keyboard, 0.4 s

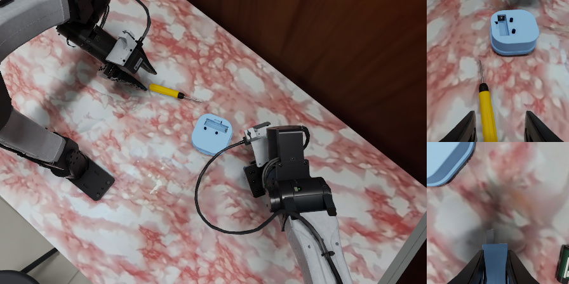R 108 679 64, -9 95 28, 94 -1 35, 19. L -150 649 259, 69 62 -37, -46 -2 -89, 40. Camera 757, 0 99 17, 100 0 0

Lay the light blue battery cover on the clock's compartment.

R> a64 f11 w71 q18 x4
